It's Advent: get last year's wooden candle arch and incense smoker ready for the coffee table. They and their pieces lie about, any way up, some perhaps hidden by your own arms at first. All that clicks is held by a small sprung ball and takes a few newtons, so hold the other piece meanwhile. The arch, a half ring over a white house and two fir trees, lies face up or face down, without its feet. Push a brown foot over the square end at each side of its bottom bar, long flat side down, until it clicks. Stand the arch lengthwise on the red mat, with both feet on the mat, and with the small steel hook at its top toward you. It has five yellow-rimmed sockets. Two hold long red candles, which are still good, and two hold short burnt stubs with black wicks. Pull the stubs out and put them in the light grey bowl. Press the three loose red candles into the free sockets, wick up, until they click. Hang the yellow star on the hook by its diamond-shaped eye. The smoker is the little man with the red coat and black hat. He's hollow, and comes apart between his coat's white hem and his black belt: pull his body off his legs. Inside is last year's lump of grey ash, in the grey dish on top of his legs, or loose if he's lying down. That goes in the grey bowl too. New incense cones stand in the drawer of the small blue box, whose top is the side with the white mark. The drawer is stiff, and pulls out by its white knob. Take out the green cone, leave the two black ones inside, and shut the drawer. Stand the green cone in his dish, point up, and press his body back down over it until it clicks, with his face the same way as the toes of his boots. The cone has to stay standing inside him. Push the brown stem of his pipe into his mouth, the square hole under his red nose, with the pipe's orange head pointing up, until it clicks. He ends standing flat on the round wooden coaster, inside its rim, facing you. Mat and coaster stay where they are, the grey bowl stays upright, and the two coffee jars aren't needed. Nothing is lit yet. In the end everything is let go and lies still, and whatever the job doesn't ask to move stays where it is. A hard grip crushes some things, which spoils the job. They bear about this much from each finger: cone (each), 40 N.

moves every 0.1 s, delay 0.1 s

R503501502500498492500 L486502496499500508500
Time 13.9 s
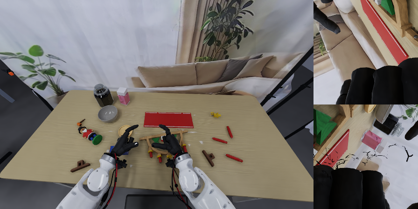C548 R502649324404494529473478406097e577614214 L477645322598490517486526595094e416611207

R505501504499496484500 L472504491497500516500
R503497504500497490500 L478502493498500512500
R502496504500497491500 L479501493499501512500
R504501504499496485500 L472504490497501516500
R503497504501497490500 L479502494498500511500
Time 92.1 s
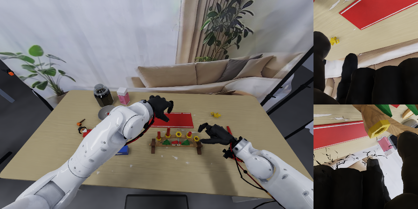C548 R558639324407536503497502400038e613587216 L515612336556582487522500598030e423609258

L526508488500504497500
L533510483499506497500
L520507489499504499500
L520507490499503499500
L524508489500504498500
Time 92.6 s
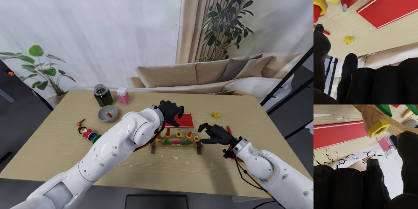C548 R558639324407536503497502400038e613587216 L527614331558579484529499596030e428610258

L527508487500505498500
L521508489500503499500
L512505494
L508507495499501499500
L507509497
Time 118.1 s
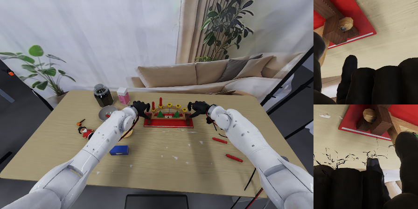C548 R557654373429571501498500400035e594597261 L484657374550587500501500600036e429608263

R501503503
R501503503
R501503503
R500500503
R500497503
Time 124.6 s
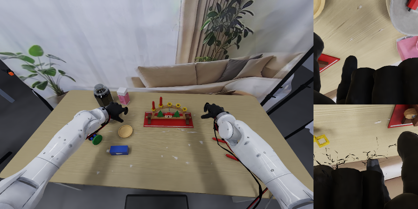C548 R577649366440570539447503415038e601600241 L445653365532595498521496598038e402600253

R515498495501511501500 L470499493501504504500
R517498493501513501500 L461499492502504505500
R510498496501507501500 L474500494501502504500
R510498497501507501500 L475500494500503504508
R515498495501511501500 L470499492501505504508
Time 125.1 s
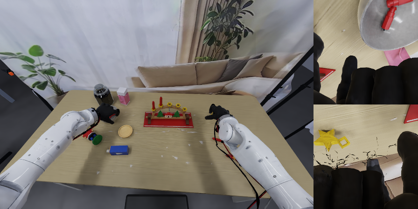C548 R584648364447569549434503425038e600601237 L432653361525597497527496596040e396596250

R516499494501513501500 L460500491501504505500
R510499497500508501500 L474501494500502503500
R510498497500507501496 L474501494500502504507
R515498495501510500500 L469499492501504504507
R517499493501512501500 L460500491501504505500
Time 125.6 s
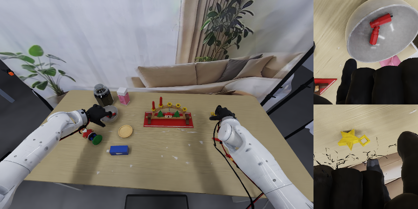C548 R591648361456568559421502438038e598603235 L418653358519598497535496594049e391591248

R510499496501508501500 L475501494501502504500
R511499497501508501500 L476501494501502504500
R515500495501511500500 L470500492501504504500
R517500494501512500500 L460500490500504505500
R510500497501507501500 L474499495500502503500
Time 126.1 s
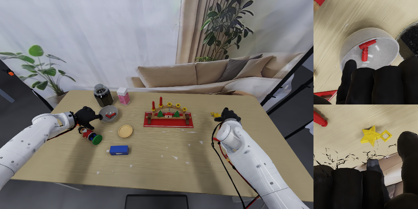C548 R598649358467567567411502454038e595606233 L403653354511599498541497591051e386586246

R511501497501508501495e486509499 L475499495501502503500
R516504495501511501495e481512499 L470499492501504504500
R518507493500513502500 L460499491501504506500
R513504496500509501500 L475498495501502503500
R516507495501511500500 L480508496500501502500
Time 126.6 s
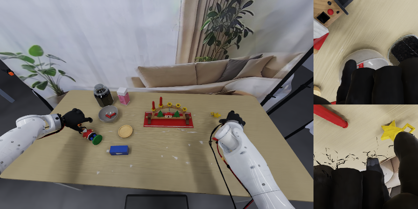C548 R605650355478566572405501470033e588610233 L389653350504600499547499588051e384582246

R524511492501517500500 L480517495501503503500
R516509494500511501500e477510504 L485513497
R514507497501509501500e476509505 L495503500
R517510495501512502500 L500498502
R517511493500513501500 L500498501
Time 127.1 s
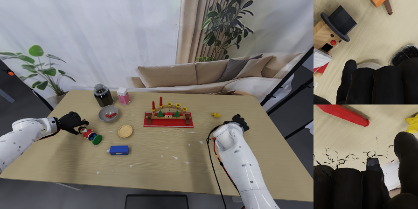C548 R613654352493565576400501490033e579614235 L383658348500600500549500587051e385582248

R511505497501508501500 L500498501
R506507499501504501500
R506508500500503500500e481504506
R504509499500503500500e479505506
R503509499501503502500
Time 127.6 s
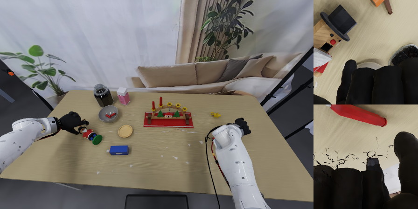C548 R618658350502565576400501501033e572616238 L383658348501600500549500587051e385582248

R505507499500503501500
R504506500
R503506500500502500500e486502506
R503505500e484502506
R500504501
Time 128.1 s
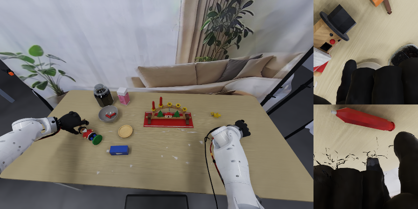C548 R619662349505565576400501505033e567617240 L383657348501600500549500587051e385582248

hold
hold
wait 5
R500511500 L499511500499500501500
R500521499501501500500 L499521500
R500524497 L501525499499500502500
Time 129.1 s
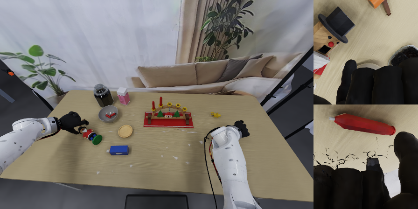C548 R620665350505564577400501506033e564617241 L382659349500600500549500587051e385583249

R500520498 L500522499
R501513499 L500515499499499501500
R500509499 L500511499
R500504500500500500495 L500507499499500501460
R500502500500500500495e493500502 L500505499499500501460
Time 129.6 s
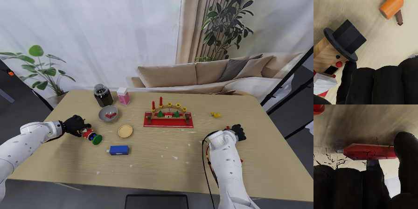C548 R619672349505564577400500506031e562617243 L382667349498600499549502587042e388586252

R501502499500500501494e493500502 L500503499500500500472
R500502498 L500503499500500500473
R501502498500501500495 L500503499499500500473
R502502497 L501503499
R501503498499500500484 L504493497503500507490
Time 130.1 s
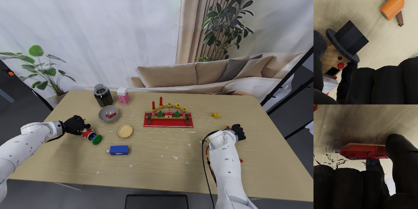C548 R619672350505563577400500506019e560617244 L382667349498600500549502587033e388586251

R501503498499500501486 L506483495507500514490
R501503497499500501492 L511477493509502516490
R501503497499500500492 L513477493509502516490
R501489497499500500492 L514479492509501515490
R501474497 L514480492508501515490
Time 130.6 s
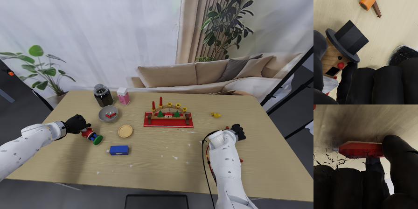C548 R619672349505564577400500506014e560617243 L384658347472595513547502588033e381580239

R497465502502497497492e496503488 L515482491508501515490
R494466504504495494492e493503487 L517482491509501516490
R488475501505492491492 L518484490509501516490
R486477501506489488492 L519486490508502515490
R484480500506488487492 L519488489508501515490
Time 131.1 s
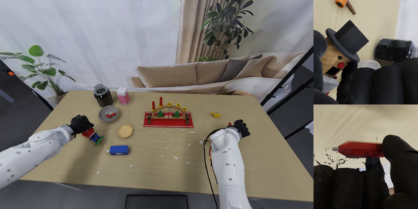C548 R617659349504561579400510498014e560618236 L391649344446579528547501588033e377573231

R484480500505488486492 L520489488508501515490
R484480500505488486492 L522491487508501515490
R484480501506487486492 L521492487508501515490
R484480500506487486492 L522494488508501515490
R484481500505488486492 L522496488508500515490
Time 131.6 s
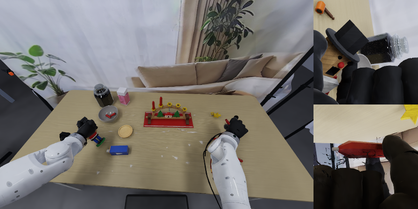C548 R608648349500551586410537477014e563618225 L400641338424551540547501588033e378576229

R483480501505488487492 L522498487508500515490
R483480501506488487492 L522500486508500515490
R484480500506487486492 L521501486507500514490
R484481500505487486492 L521502487507500514490
R484480500505488486492 L518497489507500513490
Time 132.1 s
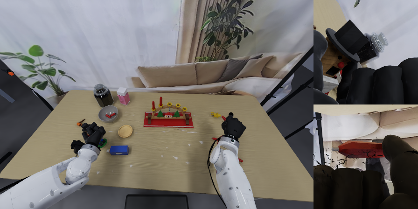C548 R601639349492544589429560464014e569617219 L411639333414521546547500588033e383586228

R483480501506488486492 L516492490506500512490
R483480501506487486492 L512483493505500510490
R484481501505487486492 L512480494505500509490
R484482500505488487492 L512476494505500509490
R483481500505488487492 L512478494505500508490e498496510
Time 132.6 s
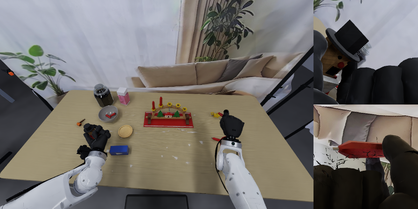C548 R593630349484539591452577459014e576615216 L417632329412501547547501588033e386590228

R490488500503492492492 L508486497503500504490e497496511
R496495501501497497492 L503495501
R498498501 L500498501
R498498501 L499498501
R499498501
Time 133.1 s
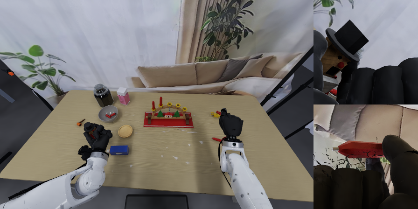C548 R590627349480537591463583458013e580613216 L419628327412495547547500588033e385589230

R499498501
R499498500
hold
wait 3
R492499503500497495492 L514494501501505500490
R485498506499495490492 L528489503501511500490
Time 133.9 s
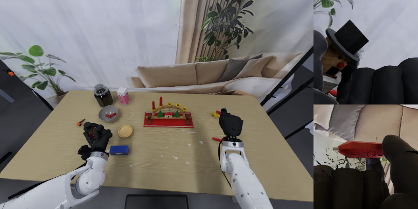C548 R589626349479538590465583457013e580613216 L420627328412495548548500588033e385589231

R483498506498494490492 L532488503500512500490
R483498506498494490492 L531489503500512500490
R482496507499493488492 L534489504500513499490e496491515
R483496507499494489492 L531490504500512499490e496491517
R482497507498494490492 L532491504501512500490
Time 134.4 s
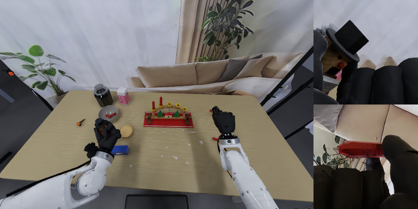C548 R580625353478545587489587452013e586611219 L437621330425495566567500575033e384586235

R480496507498493489492 L535493504501513500490
R483496506499494489492 L532496503500512499490
R483496506499494489492 L532497503500512499490e501497515
R481496507498493488492 L535499504501513499490e502497519
R482495507498493490492 L531500504501512499490
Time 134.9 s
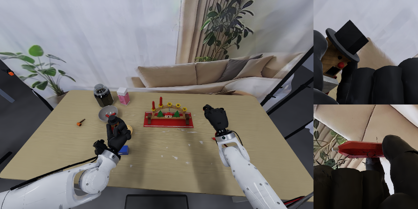C548 R572625355479552583510585449013e590609222 L452619331440494580580499560033e384585240

R482496507499494490492 L531501504500512500490
R481496507499493488492 L534501504500513500490
R482496506499494490493 L531500504501512499490
R483495506499494490493 L530503504501511500490e506498522
R480496507498493488493 L533506504501513500490e508497526
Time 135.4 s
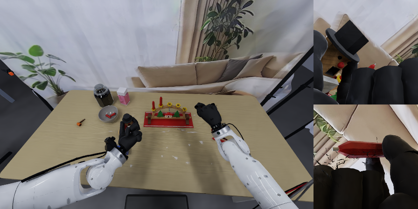C548 R563623359481559579532580449013e595606226 L468619333459494591591498541033e386586246

R483495507498494490493 L531504504501512500490
R482495506499494490493 L529509504500511500490
R481496506499493488493 L531514504500512500490
R482495506499493490493 L528515503501510500490e514501524
R483495507499494490493 L527517504501510500490e516500527
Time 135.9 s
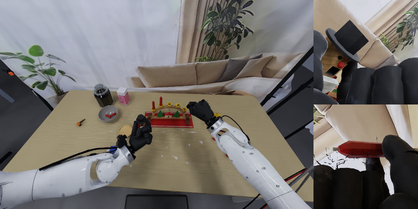C548 R554622362485565574555568452013e599603233 L485624335480493598598497520033e392588256

R482496507498494489493 L530521504500512501490
R482495506499494490493 L528521504500511501490
R479494507499492488493 L524524503501509500490
R476495509498491485493 L521529503501508500490e524505523
R484494507499494490493 L513522502500505501490e518499521
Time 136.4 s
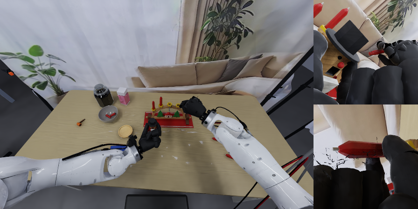C548 R545621365490570570572554456013e600601240 L497634336496492600600496504033e399590265

R483494507499494490493 L505509501
R478497508498492486493
R473493510498491484493
R473494510498491484493 Le506490514
R473493511498490484493 Le507487518
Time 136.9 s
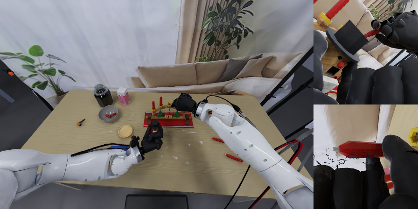C548 R533619369501574567590529467013e599597253 L499638337498493600600496502033e403589270

R473494510498490484493 L502500499
R483495507499495491493
R485497505499495493493
R485501506498494490493 Le508487516
R483498506499494491493 Le509485519
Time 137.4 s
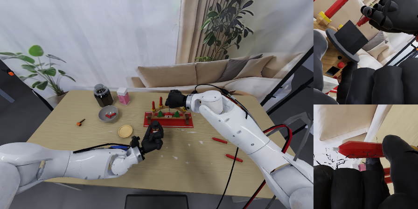C548 R525617372508576565597510477013e596593264 L499638337499492600600497501033e405586273

R489503504499497495493
R495508502
R498510501499499498493
R498508500 Le509489514
R497507500 Le510488515
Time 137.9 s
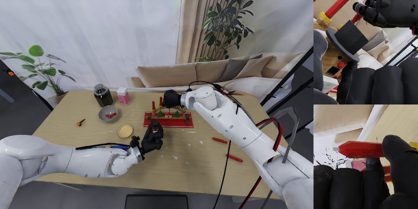C548 R521620374511576564598502481013e593591269 L499638337499492600600497501033e406583277

R497508501500499499493
R498509500
R498505500
R499502500 Le506494508
Le506494507
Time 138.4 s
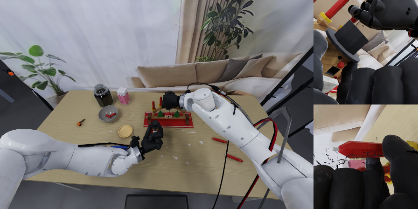C548 R520622374511575565598501482013e592592269 L499638337499492600600497501033e408581280

hold
hold
hold
hold
hold
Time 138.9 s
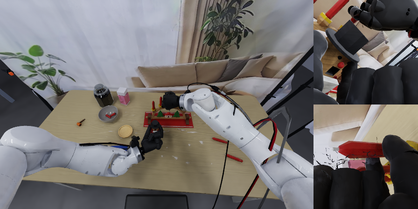C548 R520622374511576565598501482013e592592269 L499638337499492600600497501033e409580281

hold
hold
R500503500
R500506501499500501493
R500507500
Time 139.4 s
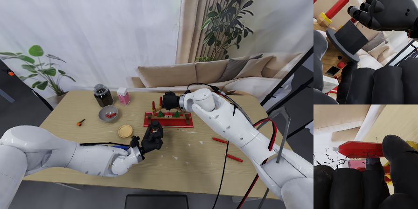C548 R520623374511576565598501482013e592592269 L499638337499492600600497501033e409580282

R500507500
R500507499
R500508499
R500508500
R500508500
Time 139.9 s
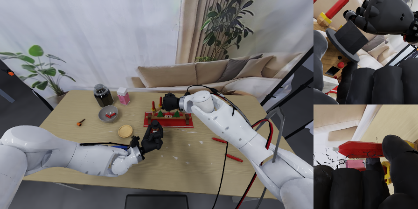C548 R520627374510576564598502482013e592592269 L499638337499492600600497501033e409580282

R500508500
R500508499
R500509499
R500510498
R500508498
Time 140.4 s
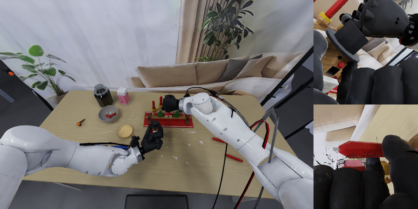C548 R520629375510576565598502482013e591593268 L499638337499492600600497501033e409580282

R500506498
R500505498
R500505498
R500505498
R500506498
R500505498
R500505497
R500503499499500500519 L500502499499499500490
R500500501500500500519 L500505499497498501490
R500500500500500500511 L500507498498498501490
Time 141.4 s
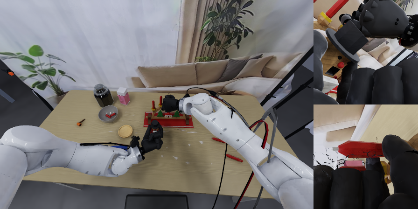C548 R520630375510576565598503482021e591593268 L499638337498494600600498502033e410580282

L501506498
R499486494 L500507500e508497507
R499472487 L499507501e509496508
R506476485499505503500 L500505500
R513488486498509505500 L498503500
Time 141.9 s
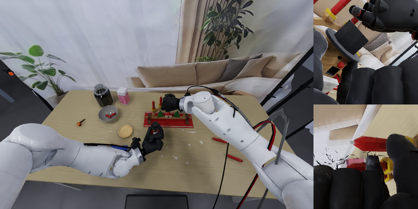C548 R520624372510576564598503480022e593593266 L500641336497494600600497503033e413580283

R521503485496513507500 L498501501
R526509486495516508500 L499501501
R528514485494516509500 L499502501e505494506
R528514486495516509500 L499502500e506493507
R529514486495517509500
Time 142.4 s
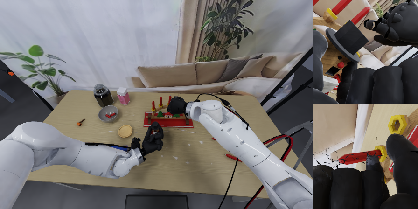C548 R532626365514583554589514456022e596599254 L500641336497494600600497503033e414579284

R528514486495517509500
R528513486495516509500
R528513486494516509500
R528513487494517509500
R527513487495517509500 Le505494506
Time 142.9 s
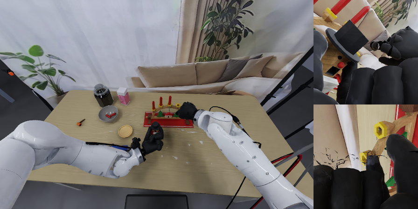C548 R546634358515590541568521430022e596604241 L500641336497494600600497503033e414578285

R528513486495516509500 Le506494506
R528513486495516509500e498504480
R529513487495517508500
R528514487494517508500
R528513487494517509505
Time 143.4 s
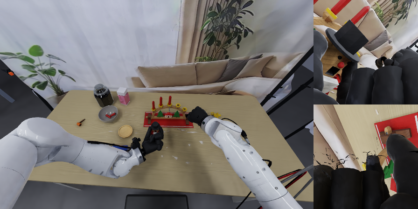C548 R562642351510596526538521410022e593607230 L500641336497494600600497503033e416577287

R528512487495517509505
R528513487495517509500
R528514486495516509500 Le504495504
R529514486495517509500 Le504495504
R530514486494517509500
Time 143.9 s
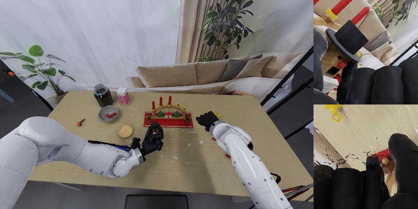C548 R574648345501599517509517402025e589610224 L500641337497494600600497503033e417576287

R529514487494517509500e494502493
R530514487495517508500
R518509492497510504500
R515508493497508504500
R517508492496510506500
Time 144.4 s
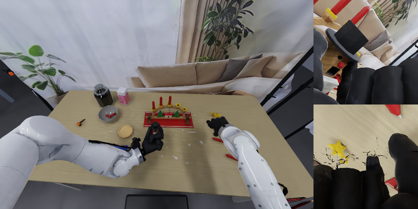C548 R586654340491599510483508402025e585612221 L500641337497494600600498503033e417576288

R519508492496510505500
R512505495498506503500 Le503496503
R507506497499504502500 Le504495504
R505508498499503502500
R504509498499503502500
